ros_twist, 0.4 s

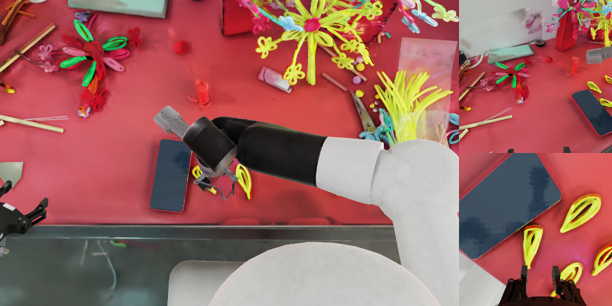R 346 108 47, 0 0 -100, 75 -66 0, 34. L 257 449 200, 75 -28 -60, -36 -93 -2, 69. Camera 115 63 1138, 26 2 -97, 6 -100 0

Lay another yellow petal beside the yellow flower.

right_twist: {linear: {x: -0.001, y: 0.022, z: -0.006}, angular: {x: 0.01, y: 0.00, z: 0.03}}
right_gripper: {position: 0.035}
left_twist: {linear: {x: 0.000, y: 0.000, z: 0.000}, angular: {x: 0.00, y: 0.00, z: 0.00}}
left_gripper: {position: 0.069}
